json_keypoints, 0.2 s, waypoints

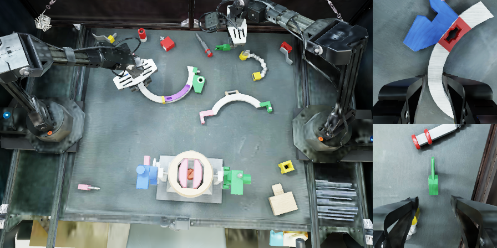R 346 -153 55, -2 10 -100, 99 13 0, 44. L 163 176 17, 9 -1 -100, 53 -85 6, 22. Camera -254 -10 1008, 27 1 -96, 4 -100 0
{"right": {"points": [348.6, -164.6, 174.6, 314.9, -157.1, 55.3, 378.0, -148.9, 55.0]}, "left": {"points": [151.8, 177.5, 136.4, 173.8, 158.6, 18.0, 151.7, 194.2, 15.7]}}

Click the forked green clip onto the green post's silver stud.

{"right": {"points": [346.8, -161.5, 164.5, 312.5, -154.6, 45.4, 375.6, -146.1, 44.7]}, "left": {"points": [151.8, 177.5, 136.4, 168.1, 168.0, 17.4, 157.5, 184.9, 16.3]}}
